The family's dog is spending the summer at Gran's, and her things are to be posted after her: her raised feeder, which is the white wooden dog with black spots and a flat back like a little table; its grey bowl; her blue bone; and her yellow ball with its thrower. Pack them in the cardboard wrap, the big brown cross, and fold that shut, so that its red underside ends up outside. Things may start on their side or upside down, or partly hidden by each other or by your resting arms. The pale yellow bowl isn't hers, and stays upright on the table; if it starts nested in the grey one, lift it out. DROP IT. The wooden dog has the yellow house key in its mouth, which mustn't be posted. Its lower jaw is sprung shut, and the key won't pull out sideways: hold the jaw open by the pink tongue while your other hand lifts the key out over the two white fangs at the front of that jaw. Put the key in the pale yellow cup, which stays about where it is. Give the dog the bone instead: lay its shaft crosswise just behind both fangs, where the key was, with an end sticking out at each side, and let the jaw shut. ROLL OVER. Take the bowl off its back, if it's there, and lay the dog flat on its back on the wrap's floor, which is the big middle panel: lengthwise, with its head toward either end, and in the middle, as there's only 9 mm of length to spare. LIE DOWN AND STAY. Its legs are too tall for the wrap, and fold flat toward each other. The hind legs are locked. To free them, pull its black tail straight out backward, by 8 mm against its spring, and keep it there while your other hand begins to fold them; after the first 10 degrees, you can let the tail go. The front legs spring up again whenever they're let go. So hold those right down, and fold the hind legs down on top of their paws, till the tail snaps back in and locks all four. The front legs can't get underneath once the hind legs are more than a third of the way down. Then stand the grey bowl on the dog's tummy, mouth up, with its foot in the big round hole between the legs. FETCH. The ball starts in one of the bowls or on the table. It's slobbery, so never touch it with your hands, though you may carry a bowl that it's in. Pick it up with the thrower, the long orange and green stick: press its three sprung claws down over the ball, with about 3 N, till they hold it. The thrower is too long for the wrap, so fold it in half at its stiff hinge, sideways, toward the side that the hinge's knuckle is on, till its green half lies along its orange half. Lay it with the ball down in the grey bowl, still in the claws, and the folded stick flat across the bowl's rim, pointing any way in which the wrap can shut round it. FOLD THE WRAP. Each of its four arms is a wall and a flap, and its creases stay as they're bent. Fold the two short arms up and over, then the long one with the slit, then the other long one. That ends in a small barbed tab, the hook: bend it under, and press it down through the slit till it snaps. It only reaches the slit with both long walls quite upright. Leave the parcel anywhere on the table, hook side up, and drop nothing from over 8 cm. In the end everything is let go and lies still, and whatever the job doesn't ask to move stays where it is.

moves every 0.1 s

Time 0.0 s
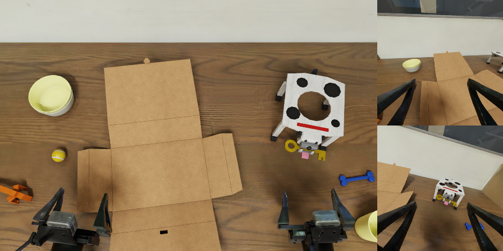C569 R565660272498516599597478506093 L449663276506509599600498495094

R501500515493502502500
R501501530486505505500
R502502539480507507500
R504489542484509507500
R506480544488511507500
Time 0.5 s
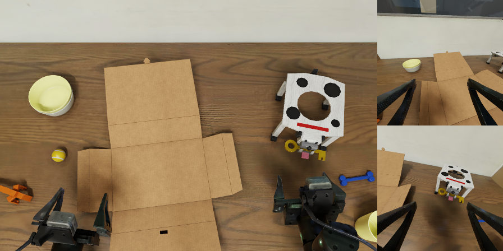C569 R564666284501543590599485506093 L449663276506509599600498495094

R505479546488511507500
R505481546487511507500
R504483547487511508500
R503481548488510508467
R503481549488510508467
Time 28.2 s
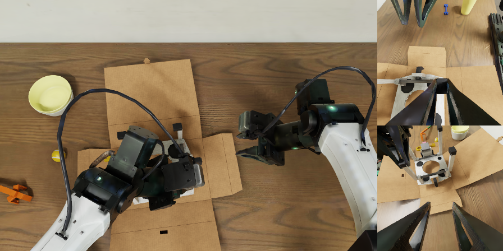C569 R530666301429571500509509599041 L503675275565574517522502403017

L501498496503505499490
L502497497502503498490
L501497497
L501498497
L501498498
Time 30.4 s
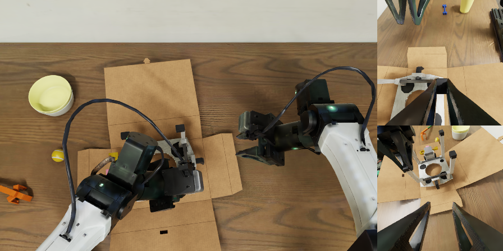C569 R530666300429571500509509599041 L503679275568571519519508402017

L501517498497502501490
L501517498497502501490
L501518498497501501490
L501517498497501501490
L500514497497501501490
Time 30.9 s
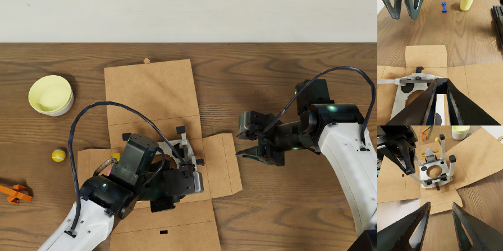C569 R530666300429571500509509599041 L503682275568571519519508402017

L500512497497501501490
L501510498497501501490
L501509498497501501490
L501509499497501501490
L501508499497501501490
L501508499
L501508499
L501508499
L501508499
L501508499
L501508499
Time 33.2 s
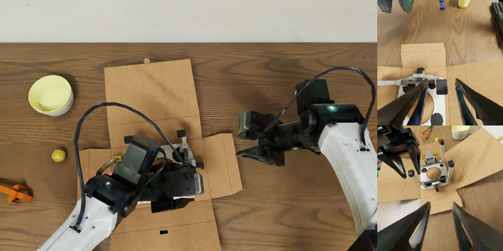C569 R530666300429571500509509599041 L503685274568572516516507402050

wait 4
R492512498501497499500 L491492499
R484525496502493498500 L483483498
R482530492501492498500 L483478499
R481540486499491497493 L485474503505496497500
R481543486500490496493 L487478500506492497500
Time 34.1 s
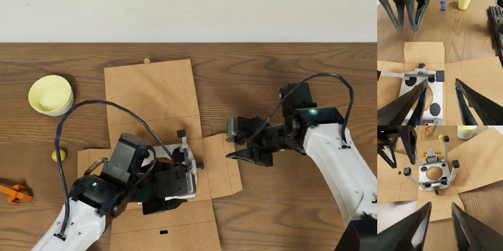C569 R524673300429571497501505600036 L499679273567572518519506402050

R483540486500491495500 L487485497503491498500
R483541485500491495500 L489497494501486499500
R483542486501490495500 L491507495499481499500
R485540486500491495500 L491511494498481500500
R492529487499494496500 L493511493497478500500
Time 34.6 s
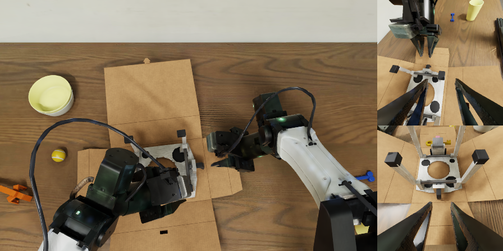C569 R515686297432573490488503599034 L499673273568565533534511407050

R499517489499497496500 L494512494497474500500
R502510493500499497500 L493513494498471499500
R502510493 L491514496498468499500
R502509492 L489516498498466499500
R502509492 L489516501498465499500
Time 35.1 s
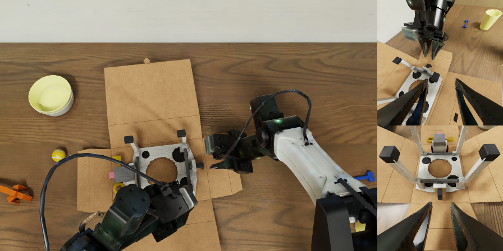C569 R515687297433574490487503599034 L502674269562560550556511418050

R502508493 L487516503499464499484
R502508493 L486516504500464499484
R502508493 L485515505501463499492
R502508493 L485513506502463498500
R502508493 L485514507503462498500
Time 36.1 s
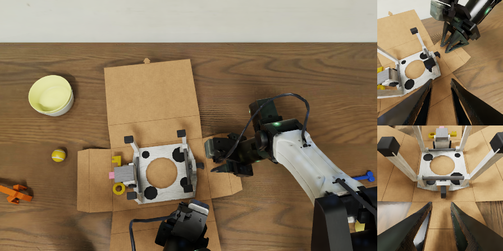C569 R516690295435575488487504599034 L506683267518559579595509472035

L495494507511464493500
L496494507512464492500
L496497510512471492500
R500498500 L497498512512479491500
R500497501 L494500512511485494500
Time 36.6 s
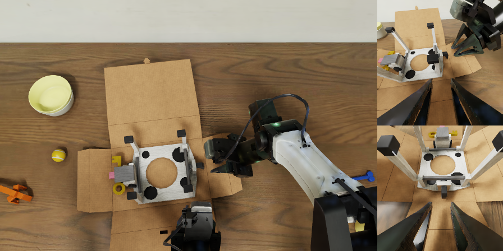C569 R516690295435575488487504599034 L508686269492555583600505507035

R500497501 L494501510509489498500
R500497501 L494501509508492499500
R500497501 L495500509507493500500
R500497501 L495501508507493501500
R500497501 L495503508506493502500
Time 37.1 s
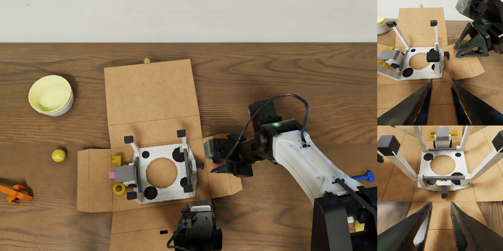C569 R516690295435575488487504599034 L508689270488553584599501514035

R500498501 L495500508506494502500
R500498501 L494497507506496502500
R500498501 L493495506506496502500
R500498501 L492495506506496503500
R500498501 L492495506506497503500
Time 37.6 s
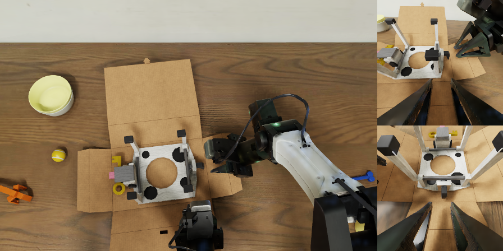C569 R516690295435575488487504599034 L509690271487553584599500515035

R500498501 L492495506506497503500
R500498501 L492495506506497503500
R500498501 L492495506506497504500
R500498501 L492496506506497504500
R500498501 L492496506506497504500
L492496506505497504500
L492496506505497504500
L492496506505497504500
L492496506505497504500
L492496506505497504500
L493497505505497503500
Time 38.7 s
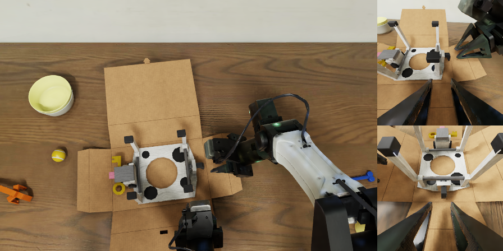C569 R516690295435575488487504599034 L508689271485551585599501516035

L494497504504498503500
L496498502
L497499501
L498500501
L498501501
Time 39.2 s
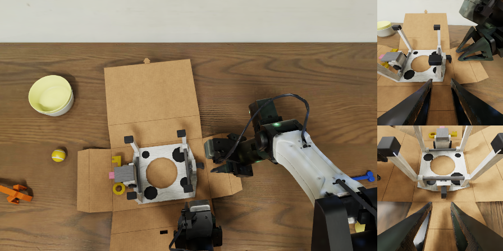C569 R516690295435575488487504599034 L507688272484548586598501517035

L498501501
hold
L498500501
L498500501
hold
R494504501500499500500 L497504507
R489508502 L496506513500499501500
R486510503500498501500 L493509514499499503500
R488513502 L492512511498500505500
R491514502497499500500 L494511506498501505500
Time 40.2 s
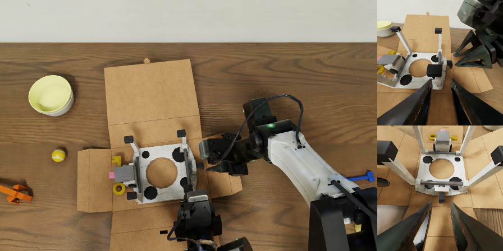C569 R512690296434575490484499599034 L506689278482547586598499521035

R492517500496500500500 L494512504497502505500
R492518499496501499500 L495512504497502504500
R492518498495501499500 L494513504497502504500
R493520495494501499500 L494515503496502504500
R495522495494501499500 L494515502496502504500
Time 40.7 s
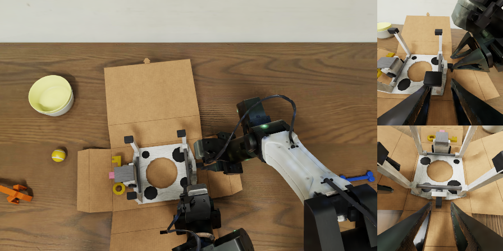C569 R509691297434574491483497598034 L506690282481546587598500522035

R497520495494502499500 L495513499496503503500
R499520493493502498500 L496511497497503503500
R500519492492501498500 L496510496497502503500
R501519492492501498500 L496509496497502503500
R501519492493501498500 L496509496497502502500
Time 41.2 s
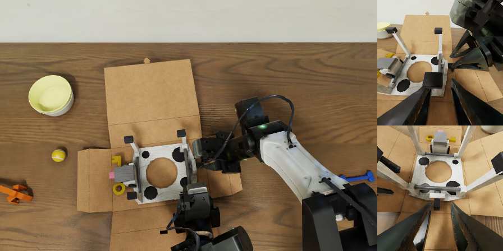C569 R508691297434574491483496598034 L506690282481546587598501521035

R501518493493501498500 L496509496497502502500
R501518492493501498500 L496509496497502502500
R501518492493501498500 L496509496497502502500
R501518492493501498500 L497509496497502502500
R501518492493501498500 L497509496497502502500
R501518492493501498500 L497509496497502502500
R501516493494501499500 L497509496497502502500
R501511494496501499500 L497509496497502502500
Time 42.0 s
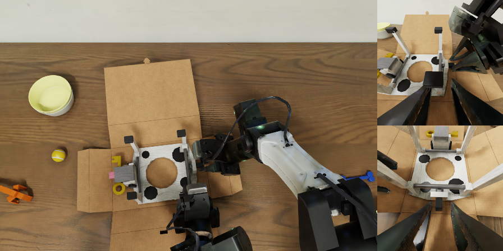C569 R509694296434575489484501599034 L505691282481546586598502521035

R501506496 L497507497497501502500
R500504497 L498505498
R500503498 L499503499
R500503498 L499502499
R500503498 L499502499
R500503498 L499502499
R501503498 L499501499
R501503498
R501503498
R501503498
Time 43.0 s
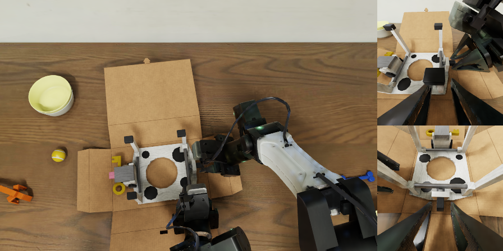C569 R508695296435575488484502599034 L505693281481548586598503520035

R500503498
R500502499
hold
hold
hold
R500501500500500500494 L501499500500500499494
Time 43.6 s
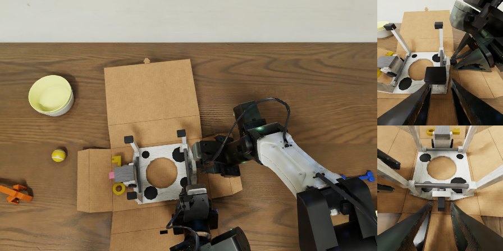C569 R509695296435575488484502599033 L504693281481548585598504520033

R500501500500500500494 L501499500500500499494
R500501500499500500488 L501499500500500499488
R500501499499500500488 L500499500501500499488
R500501500500500500488 L500499500501500499488
R500500500500500500490 L500499500501500499490
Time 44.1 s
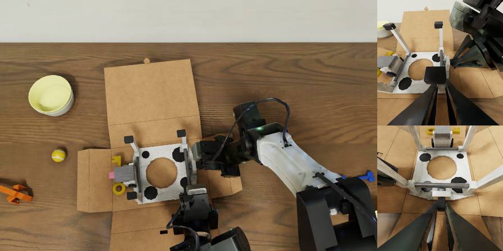C569 R509695296435575488484502599014 L505693281481548585598504520013

R500500500500500500491 L500499500500500499492
R500500500500500500493 L500499500500500499494
R500500500500500500495 L500499500501500499495
R500500500500500500495 L500499500501500499495
R500500500500500500504 L500499500500500500504
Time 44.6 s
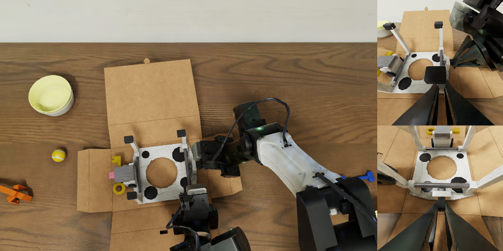C569 R509695296435575488484503599012 L505693281481548585598504520010

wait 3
R504501501 L498500500500500501500
R507502502500501498500 L496500500500500502500
R511504503 L495501500500500504500
R512505503500501497500 L493501500500499504500
R512505503500501496500 L494501500500499504500
R514505504501501496500 L492502500500499505500
R517506505501502495500 L491502500500499506500
R518507506501502495500 L490502500500499507500
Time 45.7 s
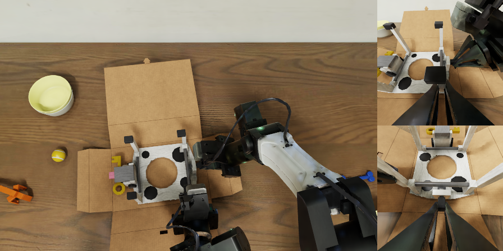C569 R509695296435575488485503599012 L505693281481549585598504520010

R516507505501502495500 L488503500500499508500
R515506505501501495500 L487504499500499509500
R514506505501501495500 L487503499500499509500
R513506505501501495500 L487503500500499509500
R513506505501501495500 L487503500501499509500
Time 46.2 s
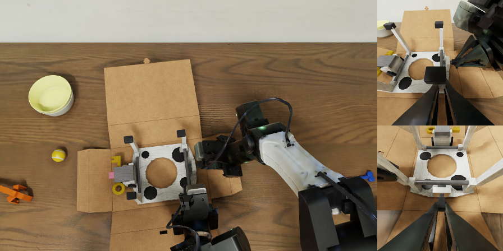C569 R510695296435575488485503599012 L504693281480549585598504520010

R512506505501501495500 L487504500501499509500
R512506505501501495500 L487503500501499509500
R512506505501501495500 L487503500501499509500
R512506505501501495500 L487503500501499509500
R512506505501501495500 L487503500501499509500
R511506505501501495500 L487503500501499509500
R510506505501501496500 L488503500501499509500
R510505505502501496500 L488503500501499509500
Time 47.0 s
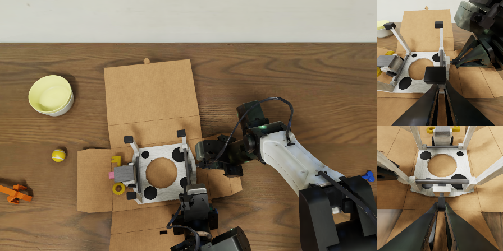C569 R510695296435575487484504599012 L504693281480549585598504520010

R509505505502501496500 L488503500501499508500
R509505505502501496500 L488503500501499508500
R509505505502501496500 L488503500501499508500
R509505505502501496500 L488503500501499508500
R509505505502501496500 L488503500501499508500
R509505505502501496500 L488503500501499508500
R509505505502501496500 L488503500501499508500
R509505505502501496500 L488503500501499508500
R509505505502501496500 L486504500502499502500
R509505505502501496500 L485504500503499497500
R509505505502502496500 L484503500503498491500
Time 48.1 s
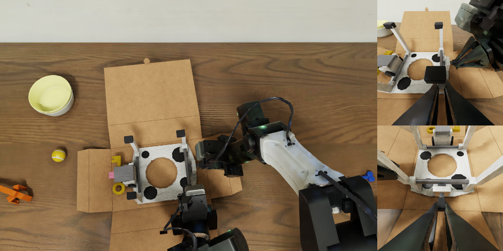C569 R510695296435575487484504599012 L504693281483547586598500519010

R509505505502501496500 L483504500502498488500
R509505504502501496500 L483505500502498486500
R509505505502501496500 L482505500502497486500
R509505505502501496500 L490502500501498487500
R509505505502501496500 L498500500500500488500
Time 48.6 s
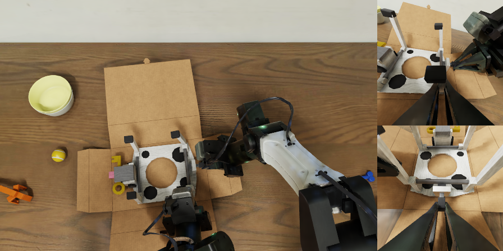C569 R511695296435575487484504599012 L504692281492547588596481519010

R509505505502501496500 L499500500500500491500
R505504504502501497500 L502499500499501491500
R502502503502500498500 L506498500499501489500
R500501502502500499500 L509497500499502488500
R499501501 L510497500499502488500
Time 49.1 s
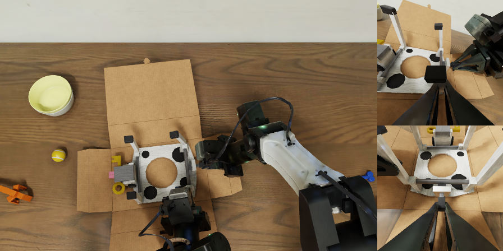C569 R511695296435575487484504599012 L504692281494546589596477518010

R497500500501499500500 L510497500498502489500
R495499499501499501500 L510497500498502489500
R492498498501498502500 L511496500498502489500
R490497498501498503500 L510497500498502490500
R490497498501498503500 L510496500498502489500
R491497498501498503500 L510497500498502489500
R491497498501498503500 L511496500498502489500
R491497498501498503500 L510497500498502490500
R491497498501498503500 L510497500498502489500
R491497498501498503500 L511496500498502489500
R492497498501499503500 L510497500498502490500
R494497499 L510497500498502490500
R496498499 L510496500498502490500
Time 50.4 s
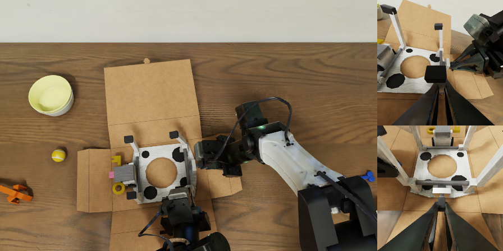C569 R510695296435574487484504599012 L504692281494546589595476518010

R496498499 L510497500498502490500
R496498499 L511496500498502490500
R496498499 L511496500498502490500
R496498499 L511496500498502490500
R497498499 L511496500498502490500
R497498498 L511496500498502490500
R497498498 L511496500498503490500
R497498498 L510496500499502491500
R497498498 L510496500499502492500
R497498498 L510496500499502493500
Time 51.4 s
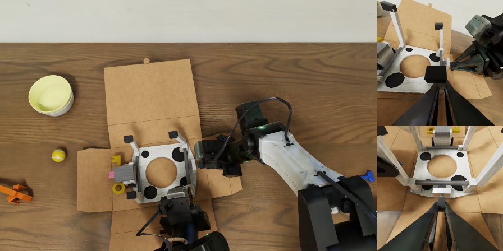C569 R510695296434574487485503599012 L504692281495547588595474519010

R497498498 L510496500499502493500
R497498498 L510496500499502494540
R497498498 L510496499499503494540
R497498498 L508494500501502495523
R497498498 L506493501502501496500
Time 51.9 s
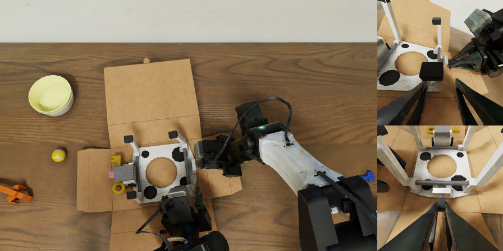C569 R510695296434574487485503599012 L506693281499549587594471518050

R497498498 L504493501502500497500
R497498498 L503494500
R497498498 L503493500
R497498498 L503493500
R497498498 L503493501
R497498498 L503493501
R497498498 L503493500
R497498498 L503493500
R497498498 L503493500
R497498498 L503493500
R497498498 L503493500
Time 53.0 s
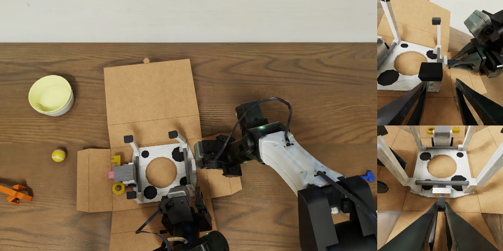C569 R510695296434574487484503599012 L506693281499549587594470518050

R497498498 L503494500
R497498498 L503495500
R497498498 L502496500
R497498498 L502496500
R497498498 L502497500
R497498498 L502497500
R497498498 L502497500
R497498498 L502497500
R497498498 L502497500
R497498498 L502497500
R498498498 L502497500
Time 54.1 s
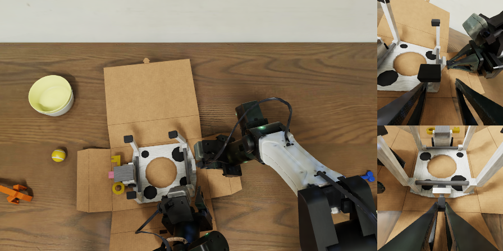C569 R510695296434574488484503599012 L506692281500549587593468518050

R498498498 L501498500
R497498498 L501498501
R497498498 L500498501
R498498498
R498498498
R497498498
R498498498
R498498498 L499492487
R498498498 L499486474
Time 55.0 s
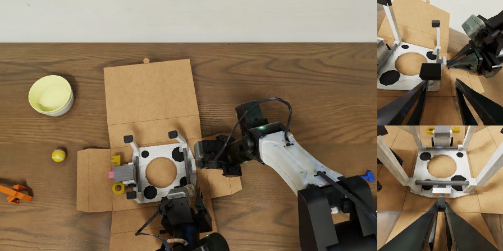C569 R510695296434574488484503599012 L506691279500549587594471517050

R498498498 L497474468498501498500
R497498498 L494465472497502494500
R498498498 L491450485492505490500
R498498498 L490442493487509488500
R498498498 L489444497482514487500
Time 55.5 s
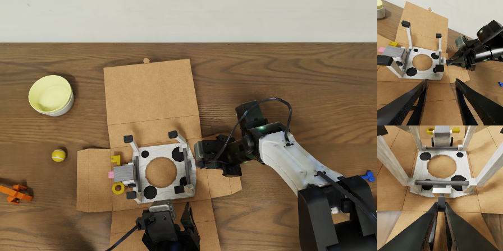C569 R510695296434574488484503599012 L498673269506556583593467515050

R498498498 L488452497480518489500
R498498498 L486467494478521492500
R498498498 L487475491478524492500
R498498498 L487484489478526492500
R498498498 L487489487478528491500
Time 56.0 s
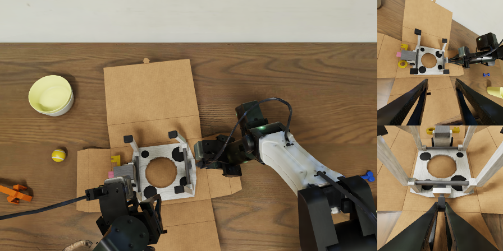C569 R510695296434574488484503599012 L483660269521574564591462514050

R498498498 L488498486479529490460
R498498498 L490502486480531488460
R498498498 L492510486481531487471
R498498498 L494514489483531485490
R498498498 L503509491490526487500
